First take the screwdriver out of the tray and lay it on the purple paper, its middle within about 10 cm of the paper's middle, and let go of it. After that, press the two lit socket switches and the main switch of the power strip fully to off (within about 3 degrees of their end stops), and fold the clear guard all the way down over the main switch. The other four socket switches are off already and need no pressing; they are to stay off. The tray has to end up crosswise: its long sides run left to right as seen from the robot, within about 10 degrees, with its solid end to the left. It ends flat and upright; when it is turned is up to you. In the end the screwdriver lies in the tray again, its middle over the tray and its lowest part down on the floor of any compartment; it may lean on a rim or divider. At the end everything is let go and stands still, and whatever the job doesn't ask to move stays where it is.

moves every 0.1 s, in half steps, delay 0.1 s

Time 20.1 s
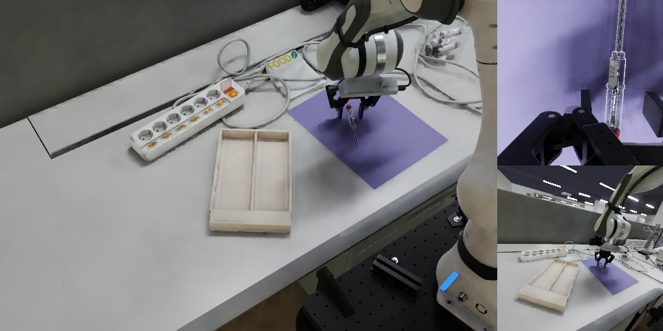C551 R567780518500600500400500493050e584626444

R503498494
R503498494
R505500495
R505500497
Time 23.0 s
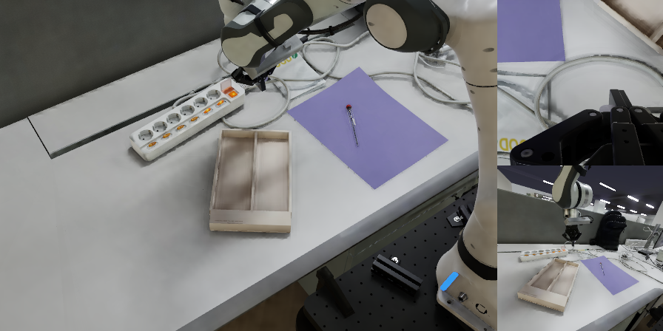C551 R507750512516598513418520447000e565625428

R401534531504478484500
R407536532504482488500
R413540532501486490500
R423542534501490492500
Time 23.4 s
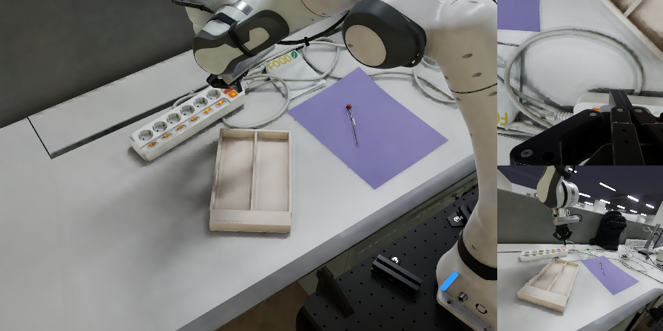C551 R491751512518597517424525440000e557633429

R433542533501494492500
R443540533501496494500
R452536528501496494500
R460534525
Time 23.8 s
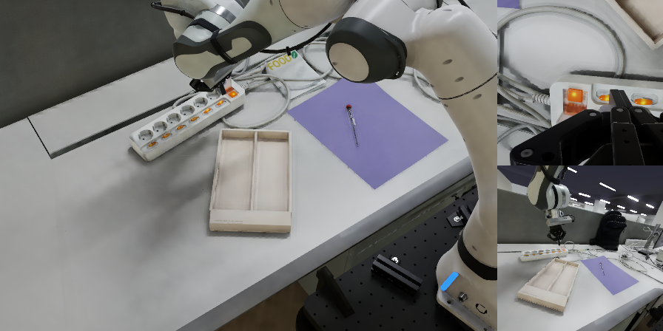C551 R483754513519597517426526438000e553640430

R466530524
R471528522
R475528521
R477530519
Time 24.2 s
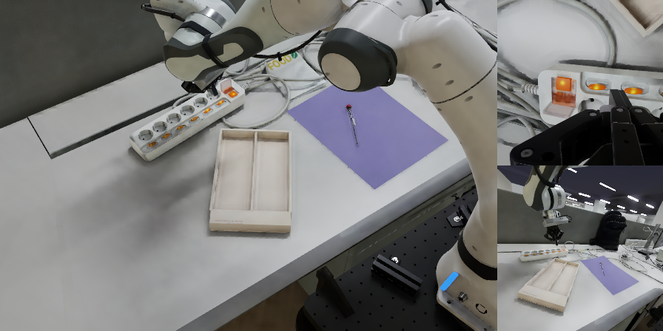C551 R479755514519596518426527438000e550645431

R477530517
R479530517
R486528516
R492526517
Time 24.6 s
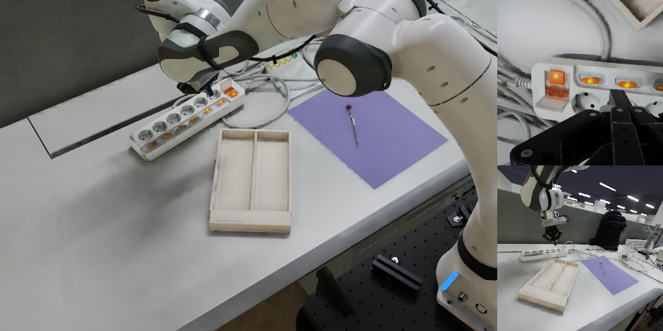C551 R476756514520596518427527437000e549648431

R496524516
R498522516
R498522514
R494520515
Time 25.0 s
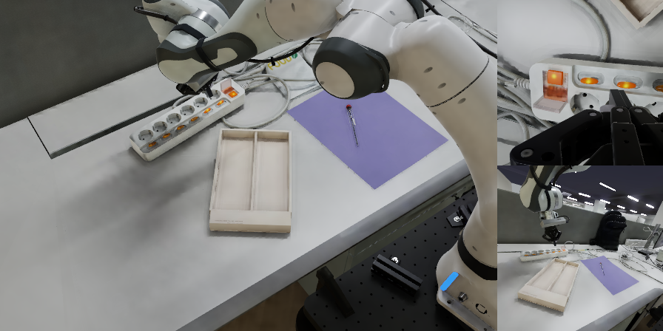C551 R476757514521596518427527437000e548650432

R489510519
R487498518
R490488515
R495486507
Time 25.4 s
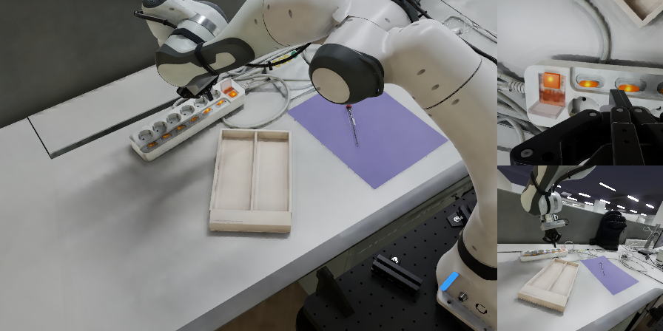C551 R476761516522596517427527438000e548654433

R498488500
R501494496
R503498494
R505498495
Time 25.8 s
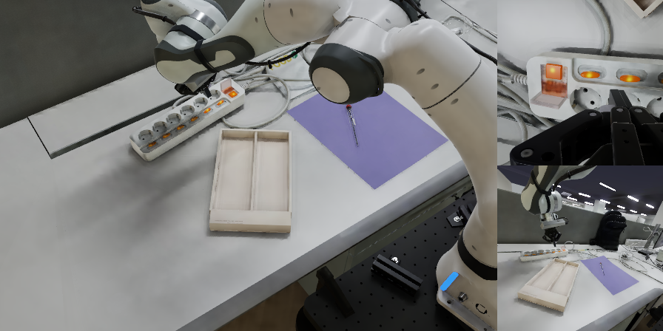C551 R475759517521596518427527438000e548654434

R505498495
R505498497
R505498497
R505498497
R505498497
R505498497
R505498497
R507514493
R509526491
R505526493
R501530496
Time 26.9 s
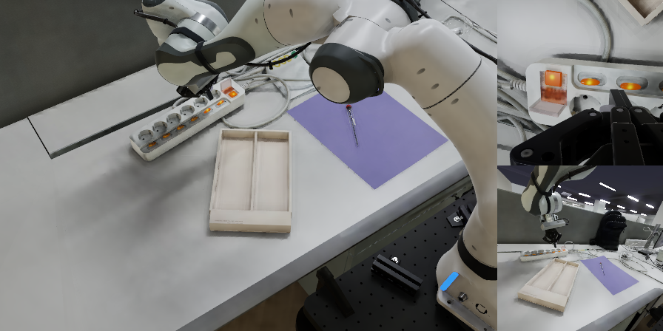C551 R476761516522596517427528437000e548654434

R496530497
R494530499
R492524503
R489524505
